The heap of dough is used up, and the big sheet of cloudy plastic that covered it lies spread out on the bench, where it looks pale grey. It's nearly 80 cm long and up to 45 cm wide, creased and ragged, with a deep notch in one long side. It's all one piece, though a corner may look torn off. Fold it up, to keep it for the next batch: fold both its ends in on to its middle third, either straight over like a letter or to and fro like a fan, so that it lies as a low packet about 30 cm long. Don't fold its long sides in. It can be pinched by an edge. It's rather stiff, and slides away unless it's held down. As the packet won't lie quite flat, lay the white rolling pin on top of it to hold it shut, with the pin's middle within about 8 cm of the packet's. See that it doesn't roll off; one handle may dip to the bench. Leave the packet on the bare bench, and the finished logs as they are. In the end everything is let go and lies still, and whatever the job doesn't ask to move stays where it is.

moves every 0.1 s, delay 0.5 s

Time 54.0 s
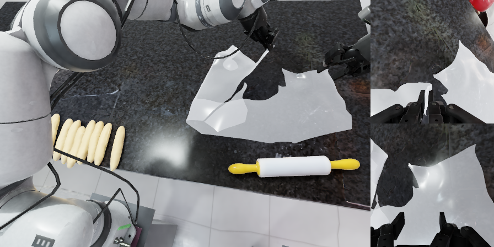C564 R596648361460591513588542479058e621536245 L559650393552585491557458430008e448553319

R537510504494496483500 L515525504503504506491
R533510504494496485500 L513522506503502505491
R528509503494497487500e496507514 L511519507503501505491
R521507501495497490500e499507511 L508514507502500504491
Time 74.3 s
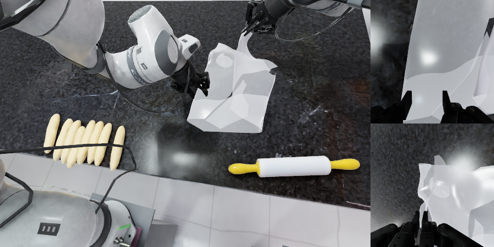C564 R534641406443581516566556449008e605565282 L493663360535593494593464488050e430519292

R480518508503505497492e492513507 L469470521501502493500
R480518507503505498492 L471471521501502493500
R479517507503505499492 L470471521501502493500
R480516507503505499492 L471471521501502493500
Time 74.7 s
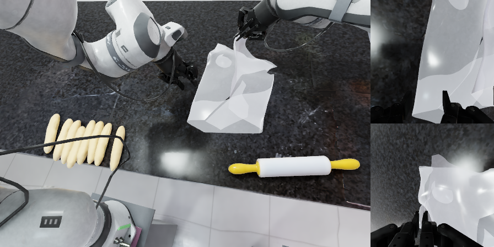C564 R529647408444581519564557449008e603569285 L484654364539592493591461489050e426516287

R482516507503505499492 L472472521501502493500
R483515507503504498492e492513506 L472472522501502493500
R485515507503504498492e492514506 L471471523501502493500
R485514508502504498492 L472473523501501493500
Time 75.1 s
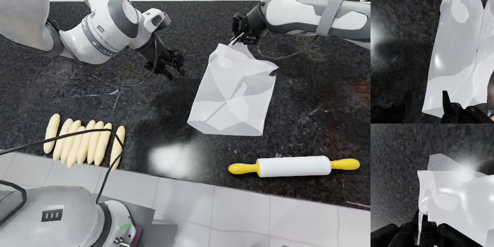C564 R525653409447582522565556449008e602572286 L474646370544590493589456489050e423514284

R485511508502504499492 L473475522501501493500
R486508508502504499492 L477478519501502494500
R488506508503504499492e494512504 L481483517501502495500
R490505507502503499492e496512503 L485487515501502495500
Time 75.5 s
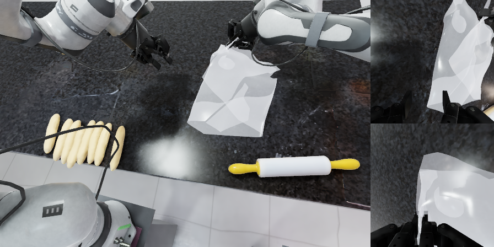C564 R522659410449582525566556449008e600576288 L465637376549587492586451489050e420513282

R490503507502503500492 L488491513501502496500
R489501506502503501492 L490495512501502496500
R489498505501503502492 L493499511502502497500
R487498505501503501492 L495503509502502498500
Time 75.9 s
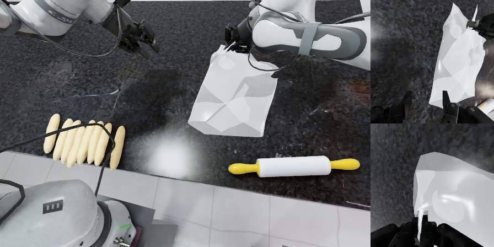C564 R520663411450583526566555449008e599579289 L457629381553584491584446490050e417513282

R486500505502503501492 L498505507
R486502506502503500492e496512503 L499506506
R486504506502503500492e496514503 L499506506
R486504506502503501492 L499506506
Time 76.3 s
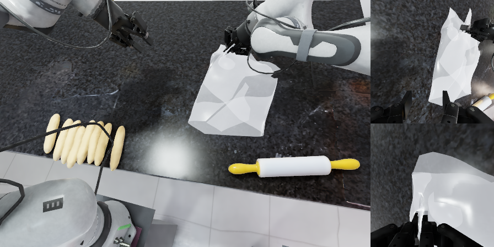C564 R521666411452584527567555450008e599581289 L453624384555583491582444490050e416513282

R487502504501503502492 L499505506
R488498504501502502492 L499504505
R488494504501502502492 L500502503
R488493504 L501500502
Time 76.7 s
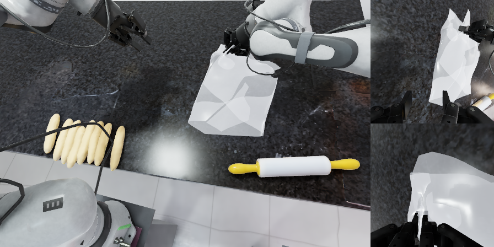C564 R520667412453584528568554450008e599583289 L453624384556583491582444489050e416514283

R488493504
R488493503
R490495503
R493497502
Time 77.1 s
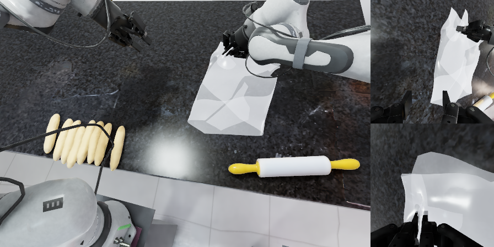C564 R520670412454584529567554450008e599586289 L452625385556582491581443488050e415514284

R496499502
hold
hold
hold
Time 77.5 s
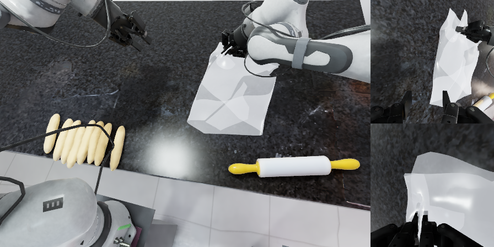C564 R518669412453583529567555450008e598586290 L452625386557582491581443488050e415515285

hold
hold
hold
R501499499500500500540
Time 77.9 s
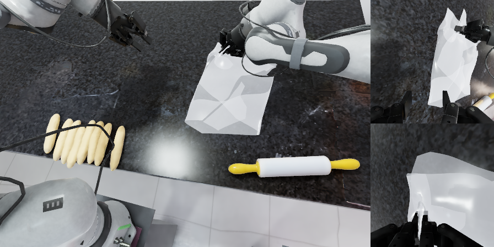C564 R516668413453583530566556449008e597586290 L452625386557582491581443487050e415515285

R501499499500500500540
R501500499500500500540
R501500499500500499540
R501500499500500499540
R501500499500500500540
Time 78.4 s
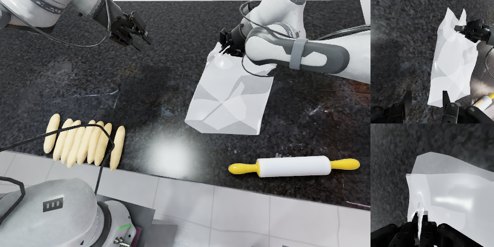C564 R516668413453583530565556449009e597586290 L452625386557582491581443487050e415515285

R501500499500500500540
R501500499500500500536
R501500499500500500527
R501500499500500500519
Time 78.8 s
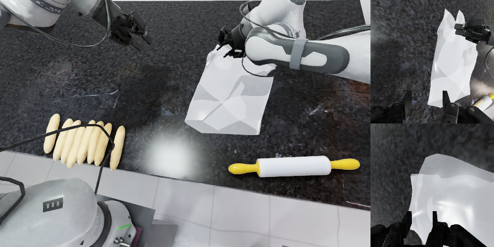C564 R517668413453583530566556449040e597586290 L452625386557582491581443487050e415515285

R501500499500500500510
hold
hold
hold
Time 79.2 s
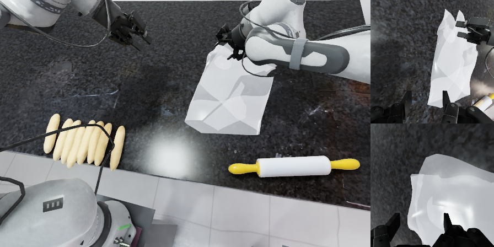C564 R517668413453583530566556449074e597586290 L452625386557582491581443487050e415514285

hold
hold
hold
hold
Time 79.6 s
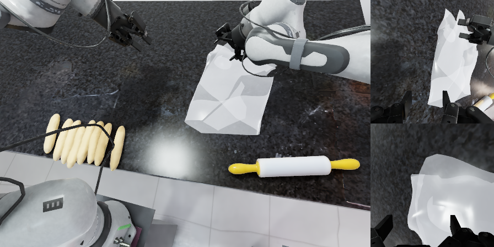C564 R517668413453583530565556449088e597586290 L452625386556582491581443487050e415514285

hold
hold
hold
R505481499498502499500
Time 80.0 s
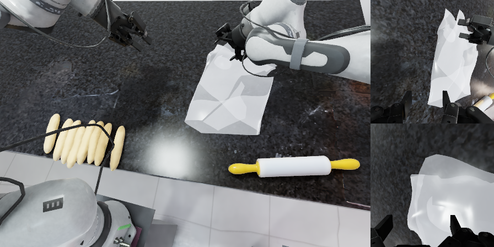C564 R517668413453583530565556449088e598586290 L452625386556582491581443487050e415514284

R509463498497504498500
R514451490496506497500
R517447481494506496500
R520460465492507495500e527456480
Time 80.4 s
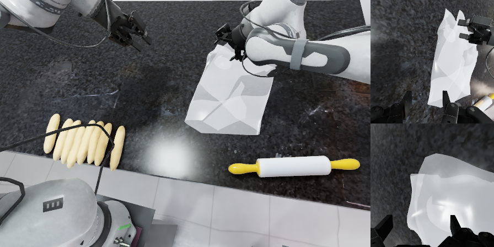C564 R517668413453583530565556449088e598586290 L452625386556582491581443488050e415514284

R521474453491509494500e530458476
R519486453491508495500
R518495449492508495500
R517498448492508495500
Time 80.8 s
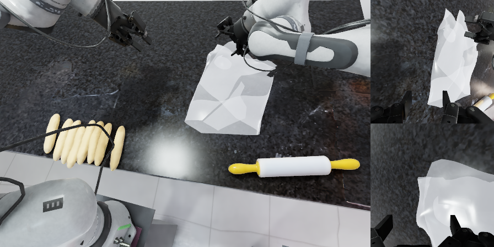C564 R519660414454583533563556446088e600581288 L452625386556582491581443488050e415514284

R517497446492508494500
R512495461495505495500
R513493461496506495500
R514492460496507496500
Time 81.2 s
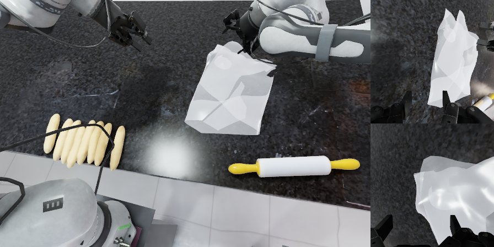C564 R524651405460586531559551437088e607570283 L452625386556582491581443488050e415514284

R515492455496508496500
R512492466497506496500
R513492465497506496500
R513492463497507496500
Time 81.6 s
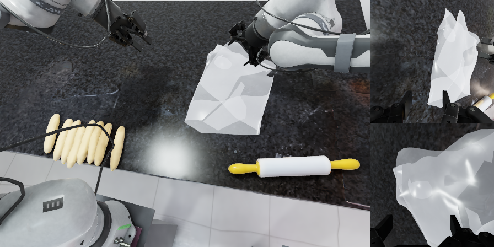C564 R528652391465589528556544429088e612562276 L452625386556582491581443488050e415514284

R514492458496508496500
R511491468498506496500
R512491467498506496500
R513491464497507496500
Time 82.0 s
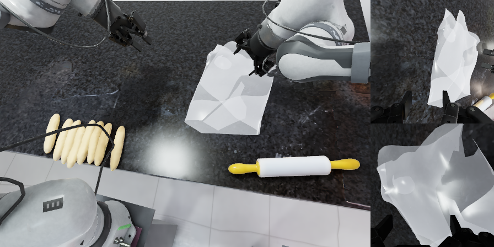C564 R532652380469592525551538423088e615555270 L452625386556582491581443488050e415514284

R514491459496508495500
R511491469498506496500
R512491467497506496500
R512491465497507496500
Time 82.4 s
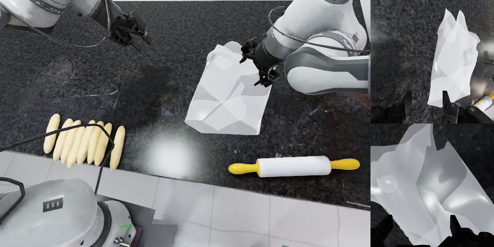C564 R536652369473594523546533418088e617548264 L452625386556582491581443488050e415514284

R513491459496508496500
R510491469497506497500
R511492468497506497500
R511492465496507497500
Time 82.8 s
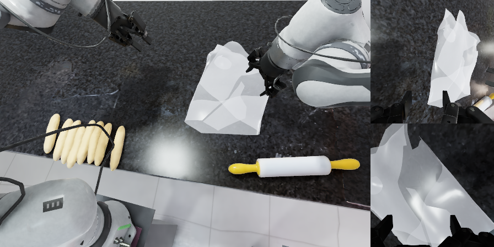C564 R540652358478595521541528413088e617541257 L452625386556582491581443488050e415514284

R512491460496508497500
R509491470497506497500
R510492469496506497500
R511492466496507497500
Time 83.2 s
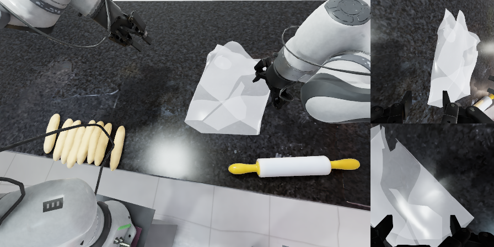C564 R543652348482597519536524410088e617536250 L452625386556582491581443488050e415514284

R512492461495508496500
R510493470496506496500
R512493468496506496500
R513493466495507496500
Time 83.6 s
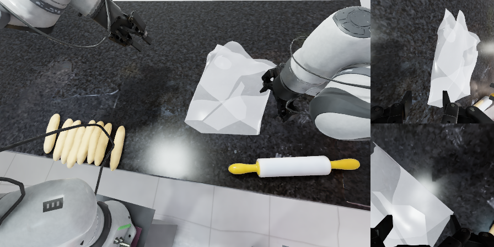C564 R547652337486598516530520407088e616531243 L452625386556582491581443488050e415514284

R514492460494508496500
R510492471496506497500
R510492470496506498500
R511492467495507497500
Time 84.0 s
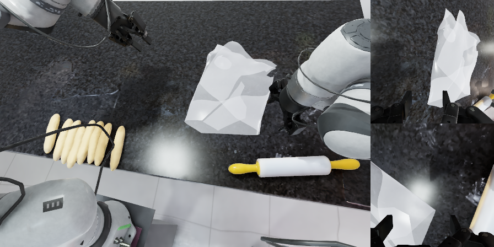C564 R551652325489599513523515404088e615526233 L452625386556582491581443488050e415514284

R512491464495507497500e506501462
R508489472496506499500
R506488476497505500500
R505488479497505500500
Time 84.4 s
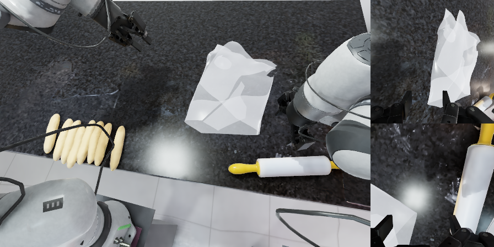C564 R555652314494599509516510402088e615524225 L452625386556582491581443488050e415514284

R504487482497504501500
R502487484498503501500
R501487488499503501500
R501487490
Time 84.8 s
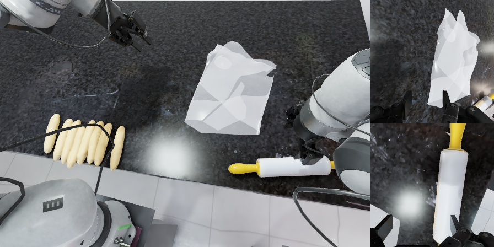C564 R558653305498600505510505401088e614522218 L452625386556582491581443488050e415514284

R501487493499502501500
R502487494
R502487495499502500500
R501487495
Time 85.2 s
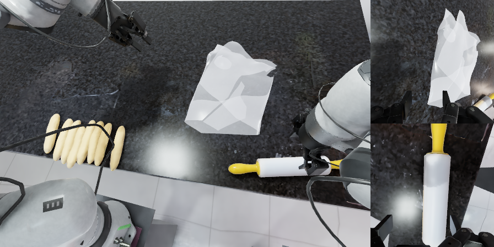C564 R561653298500600502505502400088e615523212 L452625386556582491581443488050e415514284

R500487497e514513486
R499488500e513513488
R499487502
R500488504
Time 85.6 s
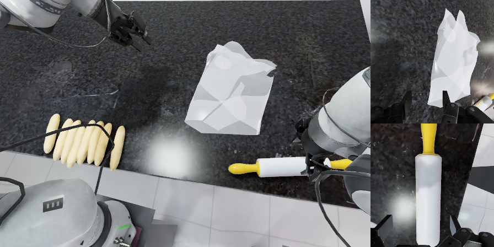C564 R562653294500600501503501400088e616524208 L452625386556582491581443488050e415514284

R501488505
R501488505
R501489505
R501491505
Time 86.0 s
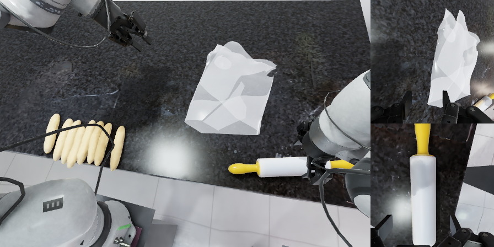C564 R562653292501600499501499400088e617525206 L452625386556582491581443488050e415514284

R501495504
R501498502
hold
hold
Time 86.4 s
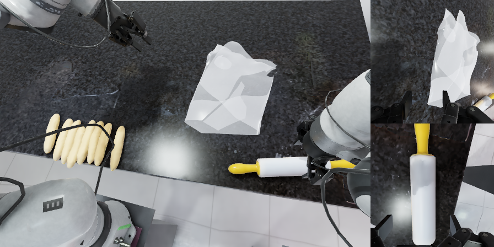C564 R562651292500600499501499400088e618526205 L452625386556582491581443488050e415514284

hold
hold
hold
hold
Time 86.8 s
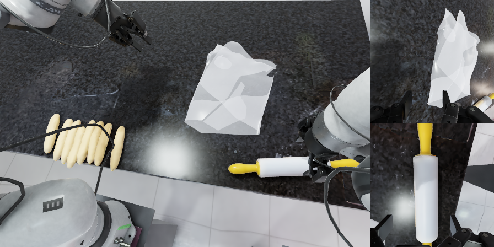C564 R562649293499600500501500400088e620528203 L452625386556582491581443488050e415514284

hold
hold
hold
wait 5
R499515502
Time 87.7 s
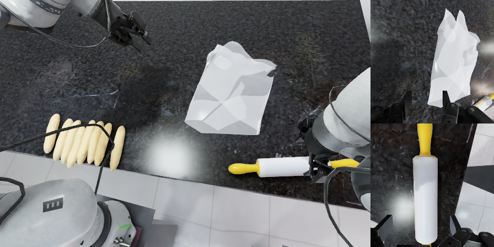C564 R562650293500600500501500400088e620528203 L452625386556582491581443488050e415514284

R499530502
R499538502
R500543501
R500541502
R501536503
R502531504501502498500
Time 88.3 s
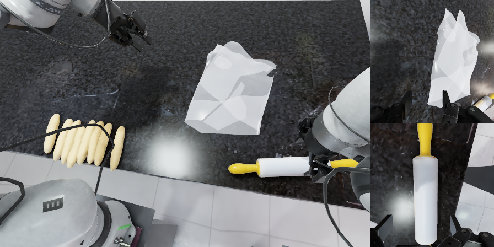C564 R562651293500600500501500400088e619527205 L452625386556582491581443488050e415514284

R502525504501502498500
R502521504502502498500
R501515503502502499500
R500513502502502499500e497502517
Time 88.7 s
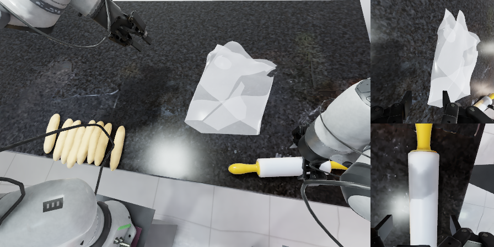C564 R561661292498600499503499400088e615523214 L452625386556582491581443488050e415514284

R499512501
R497512501501503501500
R496512501501503501500
R496512501501503501500
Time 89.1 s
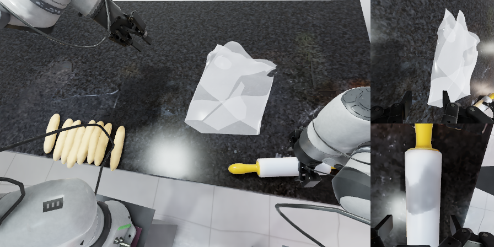C564 R562669293500600499504499400088e609520226 L452625386556582491581443488050e415514284

R495509501502502501500
R495506500502502502500
R496504500501502502500
R497503499501502501500
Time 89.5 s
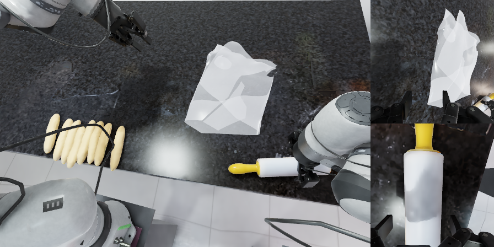C564 R563672293501600499504499400088e607520230 L452625386556582491581443488050e415514284

R496503499
R496503499
R496503499
R497502499
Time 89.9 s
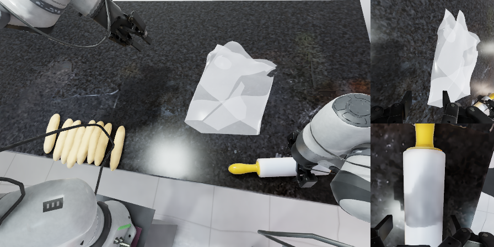C564 R563674294501600499504499400088e608521232 L452625386556582491581443488050e415514284

R497501499
R498500499
hold
hold
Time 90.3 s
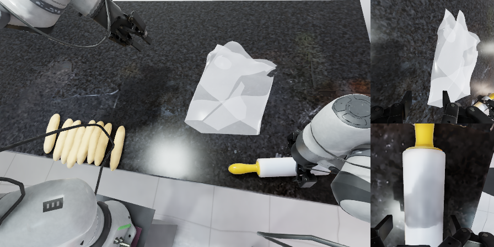C564 R563674294501600499503499400088e608521233 L452625386556582491581443488050e415514284

hold
hold
hold
hold
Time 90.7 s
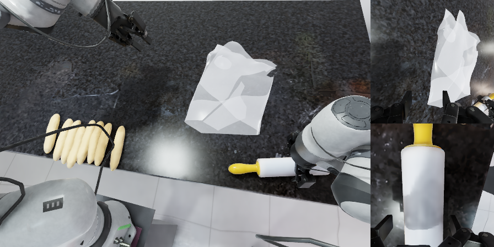C564 R562674294501600500502500400088e608521233 L452625386556582491581443488050e415514284

R499500499500500501460
R499500500500500501460
R500500500500500501460
R500500500500501500460
R501500500500501500460
R502500500500500500460
R502500500500500500460
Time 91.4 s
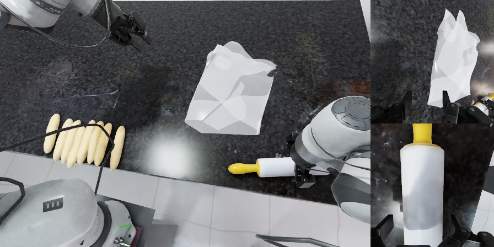C564 R562674293500600500502500400082e608521233 L452625386556582491581443488050e415514284

R502500500500500500460
hold
hold
hold
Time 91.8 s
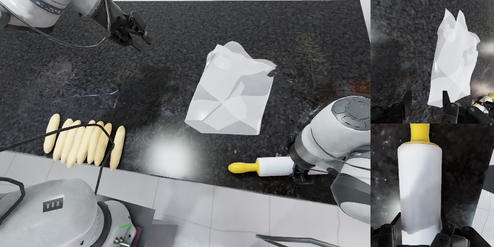C564 R562674293500600500502500400059e608521233 L452625386556582491581443488050e415514285

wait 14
R501478506
R501456511
R500439517e517501440
R499431520e524508441
R492438528499500501490
R484447535499502502490
R478463539498503502490
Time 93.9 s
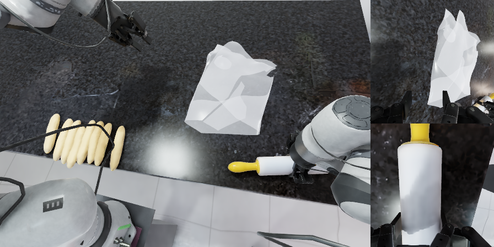C564 R561672294499600500501500400059e608521231 L452625386556582491581443488050e415514285

R475476540497503500490
R473486539497502499490
R473492541497503498490
R475495543497505496490e453484548
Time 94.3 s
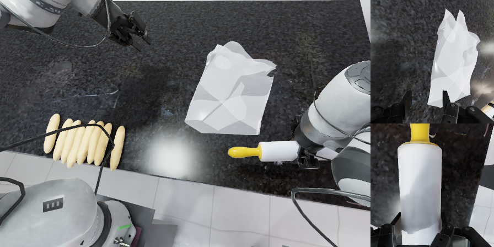C564 R561656301501600502498502400059e611521219 L452625386556582491581443488050e415514285

R475495547498506496490e448485547
R482495538500504496490
R481493540501504496490
R479493542501505497490
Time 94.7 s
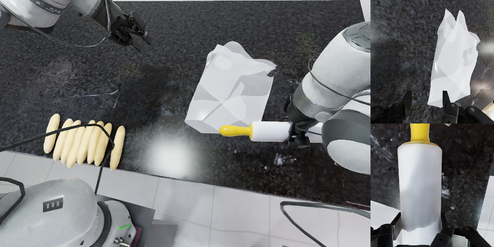C564 R554649312497600502494502400059e611521225 L452625386556582491581443488050e415514285

R475493547501506498490
R478491538501505498490
R476489539501505498490
R475489540500505498490
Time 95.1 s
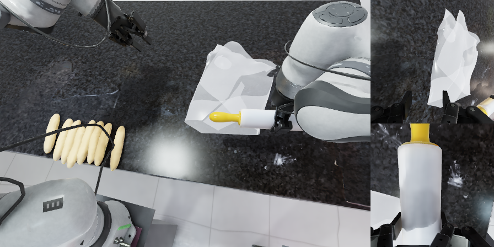C564 R547649322497600499490499401059e602519238 L452625386556582491581443488050e415514285

R472489545500506499490
R475488535499505499490
R472488536499505500490
R472489539499505500490
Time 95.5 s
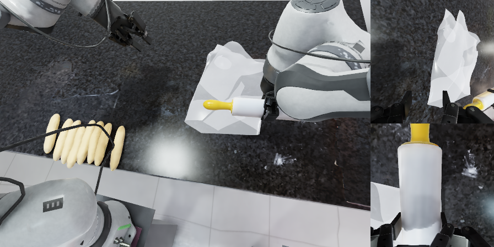C564 R543650333499600500485499401059e596520247 L452625386556582491581443488050e415514285

R469489546499505500490
R474489538499504500490
R473492540500504500490
R473495542500505500490
